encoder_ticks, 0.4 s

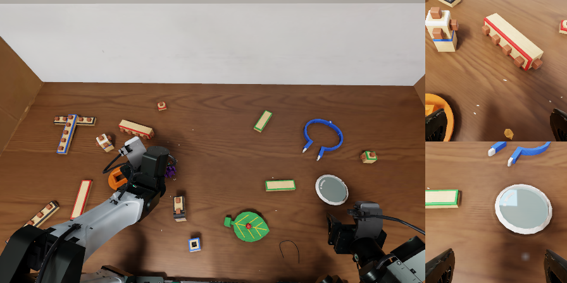R joints -51 32 20 -41 -40 -39, 190 -320 118, 79 2 -61, 2 -100 0, 65. L joints -19 86 34 8 -40 -36, 363 254 97, 72 46 -53, 56 -82 5, 76. Camera 54 4 754, 49 3 -87, 3 -100 -2
1468,2413,2279,1584,1598,1600,65,1837,3028,2431,2144,1592,1638,76

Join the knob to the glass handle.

1359,2733,2463,1490,1728,1375,65,1858,3336,2884,1734,1516,1288,76
